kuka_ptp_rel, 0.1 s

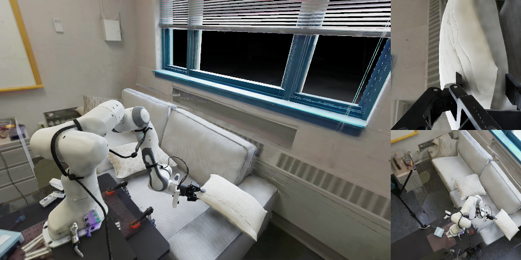R joints 35 82 -23 -99 -100 120 93, 580 -124 195, 63 -77 -13, -8 10 -99, 51. Camera -98 -675 1058, 65 62 -44, 71 -70 5

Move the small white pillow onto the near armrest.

PTP_REL {A1 -0.15, A2 0.68, A3 0.05, A4 0.68, A5 0.11, A6 0.00, A7 0.02}
GRIP(12.3)
